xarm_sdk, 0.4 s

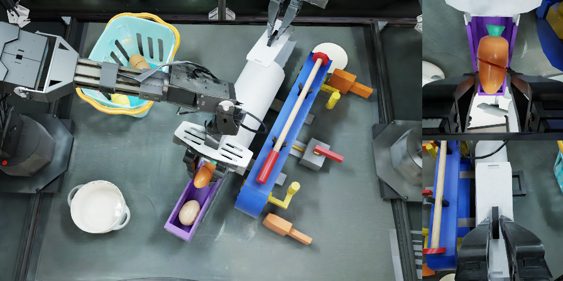R 215 -108 218, -66 33 -67, 46 89 -1, 9. L -85 40 128, -37 17 -91, -42 -91 0, 30. Camera -280 9 855, 36 2 -93, 2 -100 -1
right.set_servo_cartesian([215.3, -107.7, 218.3, -179.3, -47.7, 152.3])
right.set_gripper_position(107)
left.set_servo_cartesian([-85.3, 40.0, 128.0, 180.0, 24.4, -24.9])
left.set_gripper_position(367)

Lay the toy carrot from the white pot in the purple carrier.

right.set_servo_cartesian([215.3, -107.7, 218.1, -179.2, -47.8, 152.2])
right.set_gripper_position(0)
left.set_servo_cartesian([-89.5, 43.9, 95.1, 180.8, 24.9, -25.5])
left.set_gripper_position(0)
